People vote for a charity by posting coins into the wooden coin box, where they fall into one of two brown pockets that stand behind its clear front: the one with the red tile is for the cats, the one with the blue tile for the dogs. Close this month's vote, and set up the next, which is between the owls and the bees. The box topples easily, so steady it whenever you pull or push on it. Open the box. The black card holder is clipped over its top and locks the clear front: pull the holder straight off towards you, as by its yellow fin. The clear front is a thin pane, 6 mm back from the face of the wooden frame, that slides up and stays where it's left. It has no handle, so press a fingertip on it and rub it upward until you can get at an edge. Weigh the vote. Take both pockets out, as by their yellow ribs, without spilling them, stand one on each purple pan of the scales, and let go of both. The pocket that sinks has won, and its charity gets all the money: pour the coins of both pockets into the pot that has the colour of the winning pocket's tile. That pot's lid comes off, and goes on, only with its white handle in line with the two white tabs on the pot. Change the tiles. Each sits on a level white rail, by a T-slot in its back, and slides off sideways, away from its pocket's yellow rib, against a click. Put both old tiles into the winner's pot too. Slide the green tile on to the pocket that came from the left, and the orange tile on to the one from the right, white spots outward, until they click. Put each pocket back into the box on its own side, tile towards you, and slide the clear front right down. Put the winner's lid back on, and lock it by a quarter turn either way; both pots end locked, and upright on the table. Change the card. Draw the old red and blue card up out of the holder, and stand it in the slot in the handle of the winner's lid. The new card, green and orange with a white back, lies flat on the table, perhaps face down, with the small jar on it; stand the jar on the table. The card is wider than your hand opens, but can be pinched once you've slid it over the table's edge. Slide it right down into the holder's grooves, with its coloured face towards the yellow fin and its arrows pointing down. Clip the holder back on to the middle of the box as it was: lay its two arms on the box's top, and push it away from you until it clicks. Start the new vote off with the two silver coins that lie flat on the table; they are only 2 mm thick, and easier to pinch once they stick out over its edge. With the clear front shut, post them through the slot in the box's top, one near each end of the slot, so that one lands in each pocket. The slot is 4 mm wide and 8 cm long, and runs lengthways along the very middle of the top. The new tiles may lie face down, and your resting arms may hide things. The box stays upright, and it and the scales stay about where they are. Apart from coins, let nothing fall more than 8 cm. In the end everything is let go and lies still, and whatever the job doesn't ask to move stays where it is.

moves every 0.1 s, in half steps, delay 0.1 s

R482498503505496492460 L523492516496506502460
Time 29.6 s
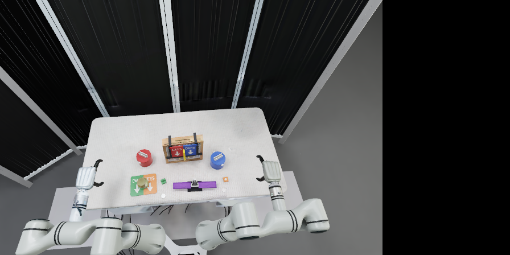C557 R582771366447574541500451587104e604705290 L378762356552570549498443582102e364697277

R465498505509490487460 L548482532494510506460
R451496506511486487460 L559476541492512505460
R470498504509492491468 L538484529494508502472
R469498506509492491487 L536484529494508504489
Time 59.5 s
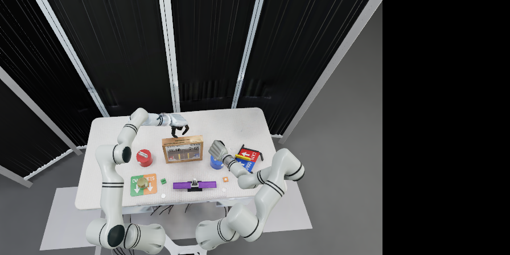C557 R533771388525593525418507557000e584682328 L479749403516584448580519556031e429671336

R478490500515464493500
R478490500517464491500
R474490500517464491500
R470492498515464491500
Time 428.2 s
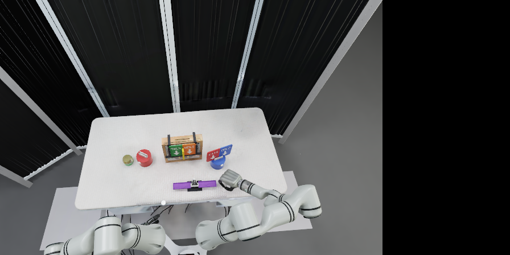C557 R540802349470588464424500565000e602704302 L451806315547495588492599509012e373723261

L498504524492490493500
L498506524492490493500
L498504526494492496500
L498504520496494496500
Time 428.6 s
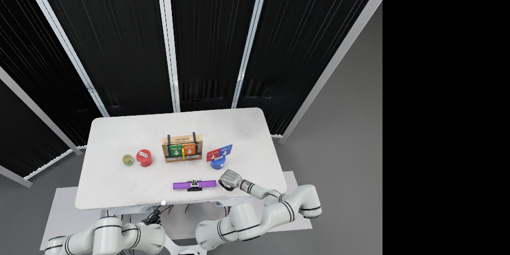C557 R540802349470588464424500565000e602704302 L451807320541498591496600504012e373724266

L497504518496494496500
L497504516496494496500
L499502516496494496500
L499502516496494496500
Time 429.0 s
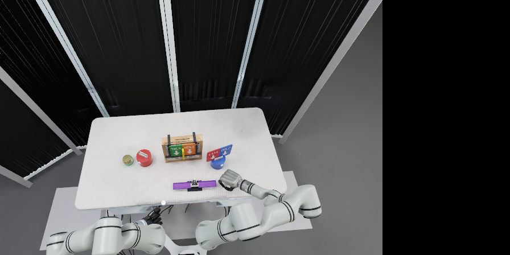C557 R540802349470588464424500565000e602704302 L451807323537499593499600501012e372724269

L499502510
L498502504
hold
hold
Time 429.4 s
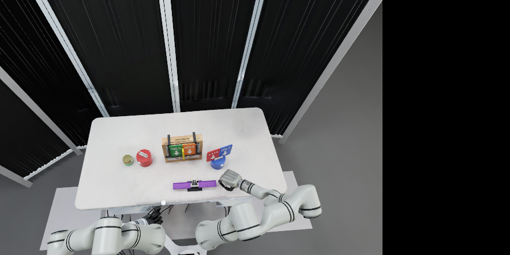C557 R540802349470588464424500565000e602704302 L451807324536500593500600500012e373725271

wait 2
L507500509
L515500513
L517500515
L515500511
L511500511
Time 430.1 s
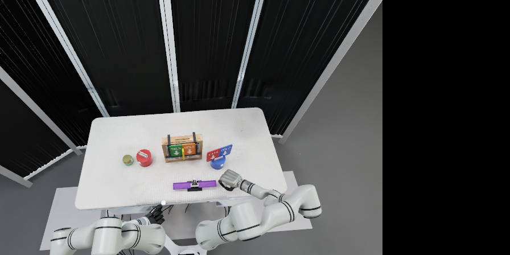C557 R540802349470588464424500565000e602704302 L453808326536499593500600500012e373727273

L511500509
L508500507
L504500502
hold
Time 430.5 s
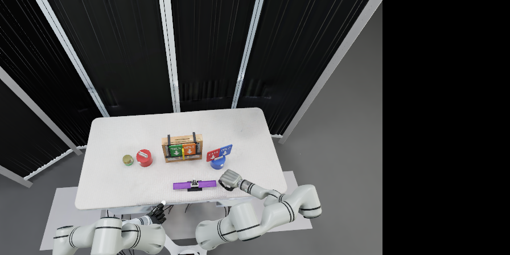C557 R540802349470588464424500565000e602704302 L455808327536500593500600500012e374728275

L504500506500498502485
L507498509500500502485
L508498505
L504498502
